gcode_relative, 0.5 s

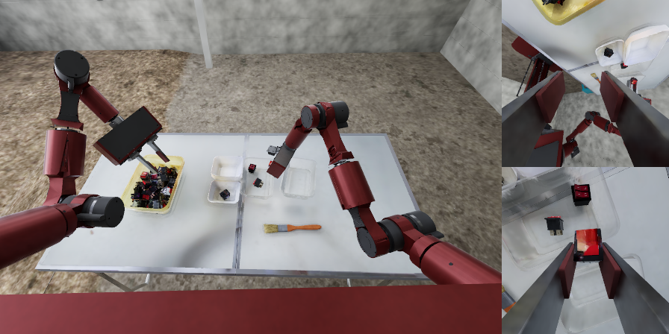R 621 -85 92, 24 21 -95, 86 -50 11, 25. L 535 268 222, -31 -55 -77, 87 -49 0, 40. Base. Head 0 50. Camera 95 -3 748, 62 1 -78, -2 -100 -2

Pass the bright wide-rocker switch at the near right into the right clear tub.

T1 G91 G1 X9.6 Y-103.1 Z1.8 A-5.8 B7.2 C-1.8 S13.8
T2 G91 G1 X0.0 Y0.0 Z0.0 A0.0 B0.0 C0.0 S39.0
M100 (base) 0.0 0.0 -0.1
